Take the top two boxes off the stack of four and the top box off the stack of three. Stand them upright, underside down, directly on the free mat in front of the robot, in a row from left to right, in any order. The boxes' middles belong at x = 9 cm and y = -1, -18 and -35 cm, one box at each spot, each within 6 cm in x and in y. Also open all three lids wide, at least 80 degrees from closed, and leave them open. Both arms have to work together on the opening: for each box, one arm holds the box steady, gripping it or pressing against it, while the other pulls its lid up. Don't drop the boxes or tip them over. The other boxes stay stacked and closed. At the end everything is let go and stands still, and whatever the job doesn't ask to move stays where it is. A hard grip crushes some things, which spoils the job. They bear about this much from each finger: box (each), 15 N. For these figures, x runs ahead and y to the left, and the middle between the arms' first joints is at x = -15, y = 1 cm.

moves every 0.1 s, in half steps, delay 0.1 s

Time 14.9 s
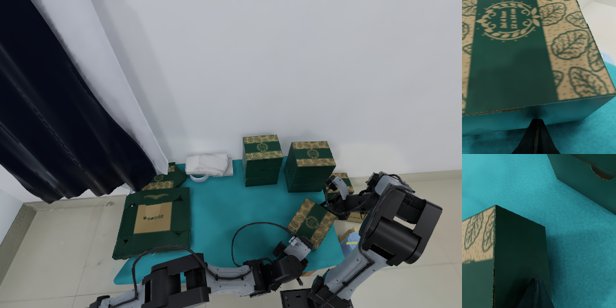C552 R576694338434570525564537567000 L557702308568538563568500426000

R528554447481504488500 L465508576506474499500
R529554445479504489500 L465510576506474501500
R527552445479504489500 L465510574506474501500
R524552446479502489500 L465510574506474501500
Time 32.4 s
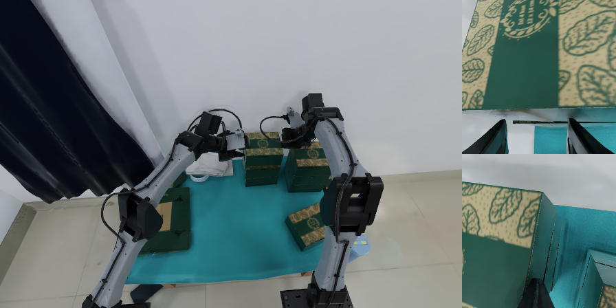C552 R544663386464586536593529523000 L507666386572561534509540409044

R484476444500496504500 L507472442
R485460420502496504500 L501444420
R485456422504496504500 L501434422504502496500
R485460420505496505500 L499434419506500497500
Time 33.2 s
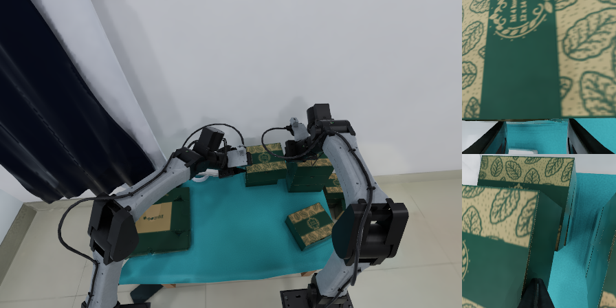C552 R543658364464586535593529524000 L507665363570563533509538408044

R483502405502496504500 L497476405505502495500
R484516410501496506500 L499488409505502495500
R484528414501496506500 L498500413505502495500
R484536418501496506500 L498508415505502495500
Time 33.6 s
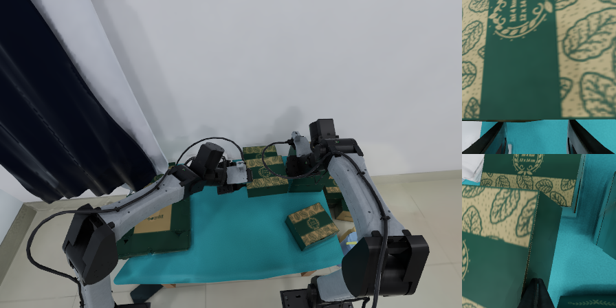C552 R542660350464586536593528525000 L507668349570563534509539408044

R481546421499496506500 L497516421505502495500
R483552425499496508500 L497522425505502495500
R484554430499496508500 L498524429505502495500
R484560434499496508500 L498528433505504495500
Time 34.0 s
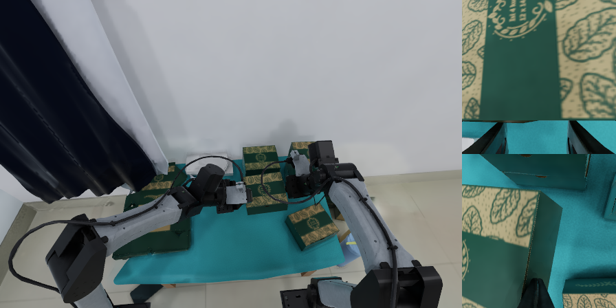C552 R541669339464587535593527526000 L506677337569564535510538408044

R483562438501498508500 L499530439505504495500
R483564438501498508500 L499532441505504495500
R485566440499498508500 L501532442505504493500
R486564444499498510500 L500530446505506493500
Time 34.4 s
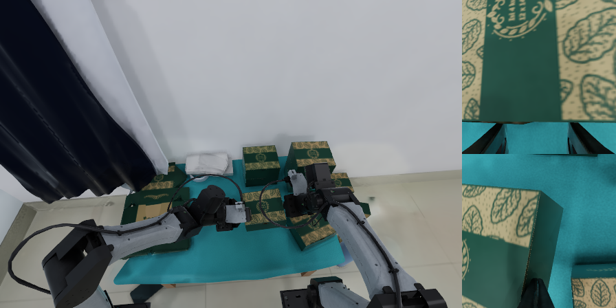C552 R540680329465587535592527527000 L504689328568564535511538408044

R488558450499500510500 L501524454505506493500
R490538465501500510500 L506504470507506493500
R491532475501500508500 L506504483507506493500
R492532483501500508500 L507506489507506493500
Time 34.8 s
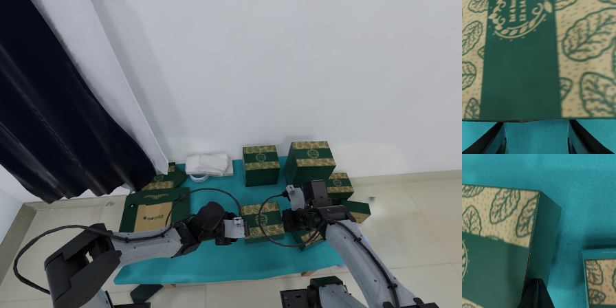C552 R539688324464586535592527527000 L503695322569564536511539409044

R492536479499500508500 L507512489505506495500
R492534479499500508500 L509514489503506494500
R492522483499500508500 L509504493505506495500
R492518485499498508500 L508500497505504495500
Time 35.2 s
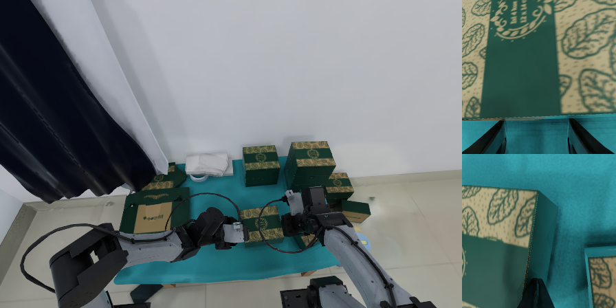C552 R539693322464587535592527527000 L503700320569563535511539409044

R491516489501498508500 L508500501505504495500
R491520489501498508500 L508502501504504496500
R491520489499498508500 L508502501504506496500
R491518487499498508500 L508502501504506496500
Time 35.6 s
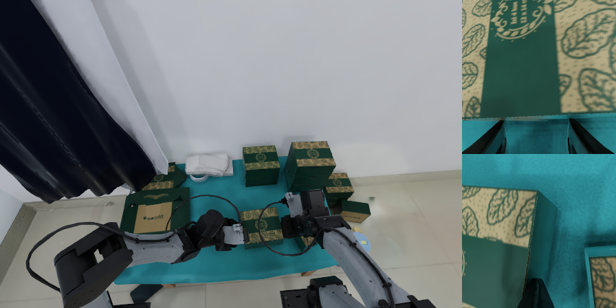C552 R539695323465586536593526527000 L503701320569563536511539409044

R489520487497498510500 L508506501504506496500
R488516484497498510500 L506506499502506496500
R486514482495496511500 L504504498
R484512480495496511500 L502504498
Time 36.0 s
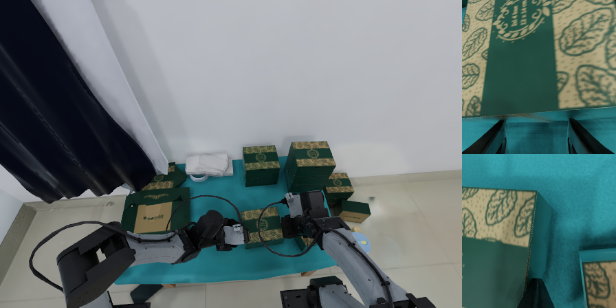C552 R540697323466586538593525526000 L504701320570561536512540409044

R484510480495496511500 L502504498
R484510480495496511500 L502504498
R484510482495496511500 L502504498
R484510480495496511500 L502504498
R484510480495494511500 L502504498
R484510480494494513500 L502504498
R484510482494494513500 L502504498
R484510480494496513500 L502504498
R484510480494496513500 L502504498
R484510480494496513500 L502504498
R486510480494494513500 L500504498
R490510481494494513500 L498504498
R496510481494494513500 L490504497
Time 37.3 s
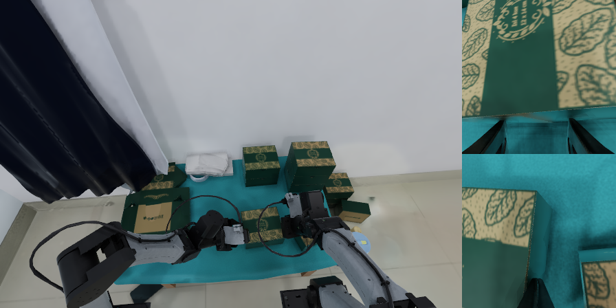C552 R540697323467586538593525526000 L504701320571561536512540409044

R502508482494496513500 L484504496
R510496485497496512500 L476492497
R518486488497496510500 L468482498
R528456499501498506500 L463452506
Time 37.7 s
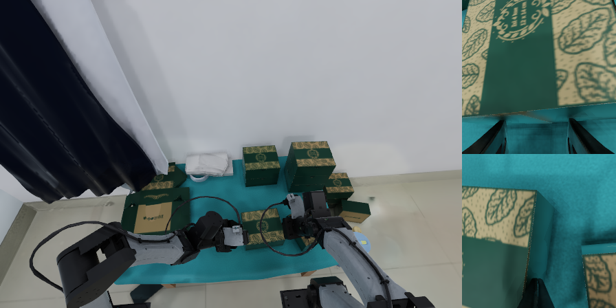C552 R540697320461586532591532527000 L504701318573561533509538408044

R540428517508502501500 L462426518504496500500
R557402547516506498500 L475400543507490495500
R575390565523512493500 L491392563507486491500
R589390579523516491500 L506392585503478488496
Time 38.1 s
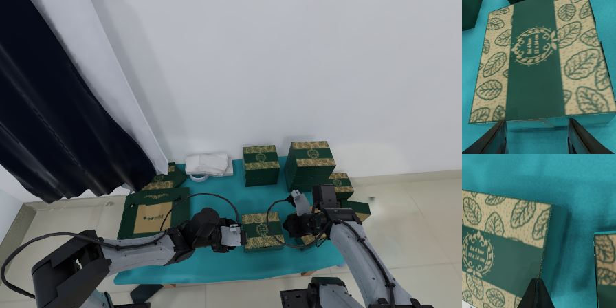C552 R541684322452583529587540528000 L505687316577557529507537407044

R595398580520518488500 L513396598499474488496
R600402578518520488500 L516396605496472485493
R602402574518520488500 L518404607494470485494
R606404575516522488500 L517428609489470489492
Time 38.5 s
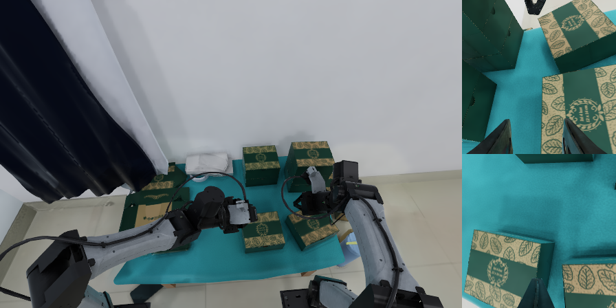C552 R550667333450579537587542526000 L515664326582546533518535408036

R608408575516522488500 L517444611487470490495
R608434571514522488500 L515470613487468490491
R607458565514522488500 L513488612487468488493
R602474554509522489500 L507510608487470492500
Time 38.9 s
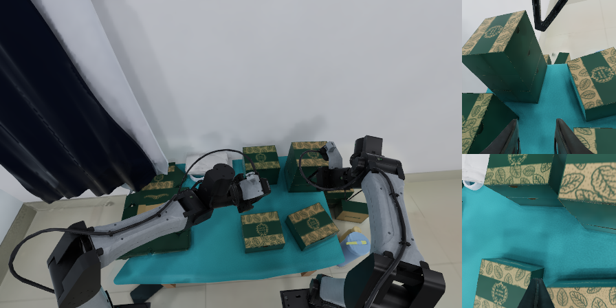C552 R559655346450574545587544524000 L525652337585538536527528408024

R605486553507522489500 L509522614487468492492
R608492557509524489500 L510524618489468489492
R612500560507526489500 L512526622489466487500
R596500540506522487500 L492534604491468495500
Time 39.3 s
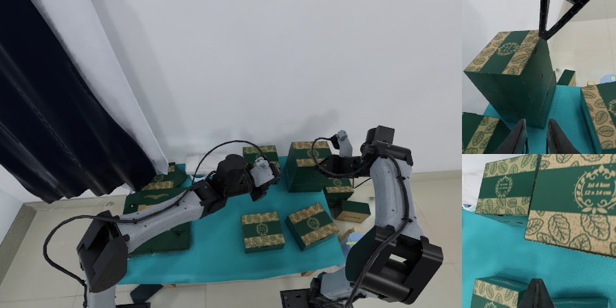C552 R567653356449571550586546522000 L535651346587530539534519408017

R596504538506524487500 L489540607490468497493
R604506544508526487500 L496536616491466493493
R616510556507528489500 L505538629491464489500
R600510536503526490500 L485546611490466497500
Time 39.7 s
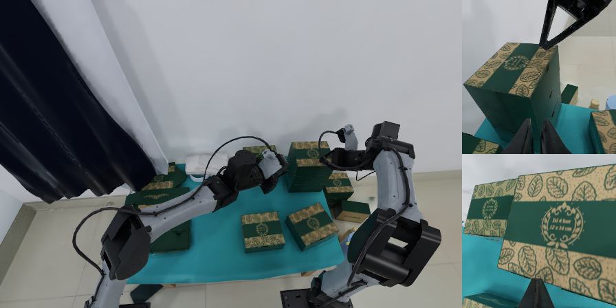C552 R574655365450567554586547521000 L543651354588524541540512409009

R597510530501526490500 L479550606490466499500
R595506527503526488500 L479540606494466497500
R599506532503526488500 L479538608494468497500
R594510523501526488500 L474546602494468499500
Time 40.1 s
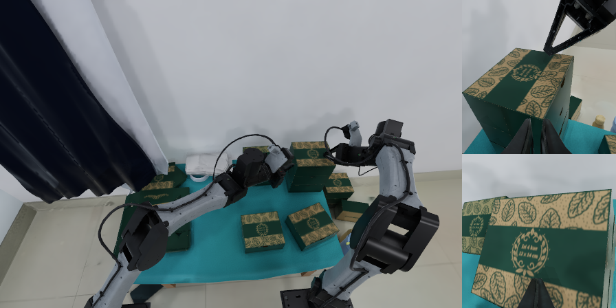C552 R579657371450565557585549519000 L549653360587520544544505410009

R590508519501524488500 L470548597494470501500
R585504512500524486500 L463544590496470504500
R583502510500524486500 L459538588498472504491
R584502508500524486500 L458538586497472506491
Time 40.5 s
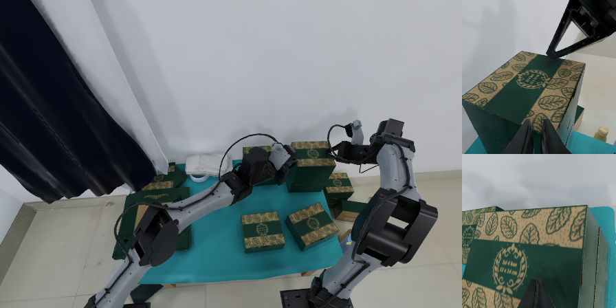C552 R582658374450563559585550518000 L552655364587518546547502412000

R584504508500524486500 L460538586497472506500
R586504508500524486500 L460542586495472505500
R586504508500524486500 L458548586495472507500
R582502504500522486500 L454552581495472509500
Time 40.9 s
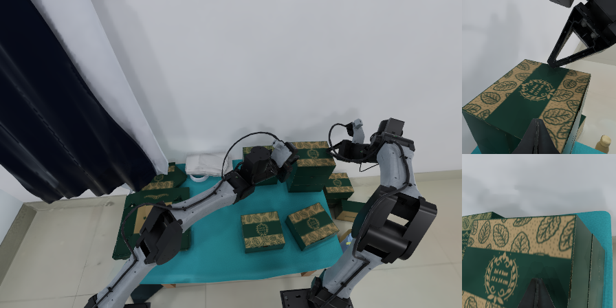C552 R583659377450562560584551517000 L554654366587514548548500412000

R579500499500522484500 L451550577495474511500
R575500497500522484500 L449546575497474512500
R575500495498522484500 L449542573497476512500
R573502493498522486500 L447542572497476512500
